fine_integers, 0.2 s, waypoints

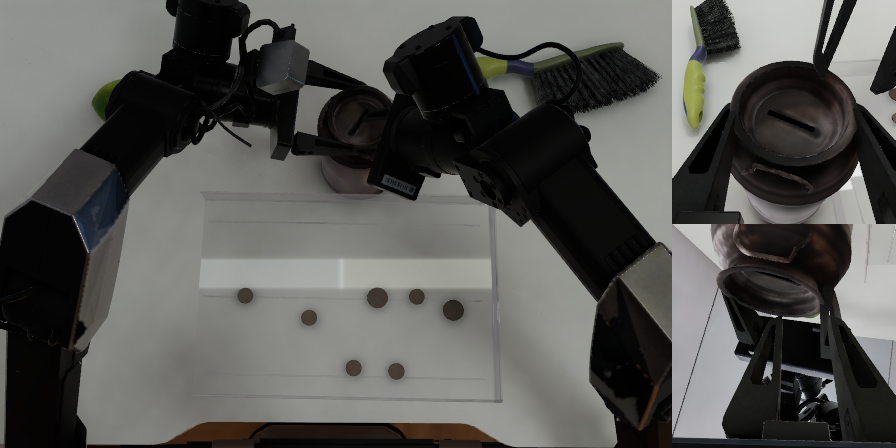R 374 -22 181, 34 50 -80, -93 32 -20, 29. L 406 -7 152, -10 -96 -26, -99 10 0, 67. Camera 103 1 876, 25 1 -97, 0 -100 -1
37357,-2208,18143,-15269,19965,2620,2925,40607,-662,15151,13135,-14564,10050,6736

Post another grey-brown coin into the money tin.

35738,-1677,18500,-16884,18698,1559,2846,40607,-662,15151,13136,-14576,10060,6050
